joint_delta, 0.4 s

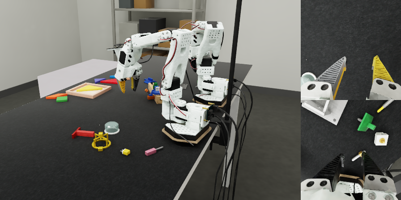R joints 59 -29 37 80 -75, 63 -245 85, 3 -2 -100, -74 -67 -1, 21. L joints 11 -11 27 58 -90, 197 45 75, 27 -7 -96, -33 -94 -2, 34. Camera -224 738 340, 42 -84 -35, -89 -45 0

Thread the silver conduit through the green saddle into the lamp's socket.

R621411719384206499 L500500500500500501
